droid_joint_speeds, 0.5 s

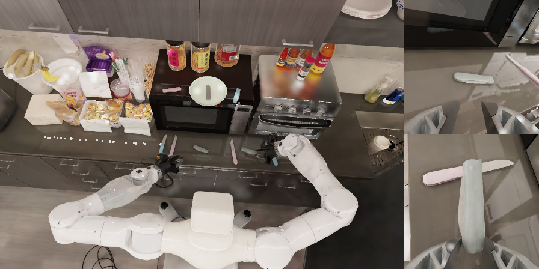R joints 18 -29 -35 -84 47 8 51, 491 -235 68, 22 49 -84, 97 -17 15, 20. L joints 55 1 -22 -128 -93 -2 2, 411 167 88, 71 -56 -43, -45 -83 33, 19. Camera -84 34 1216, 50 3 -87, 10 -100 2

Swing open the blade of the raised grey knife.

[-0.17, 0.43, 0.16, -0.82, 0.23, 0.20, -0.92, 1.00, 0.08, -0.26, 0.08, 0.20, 0.16, -0.36, -0.44, 0.75]
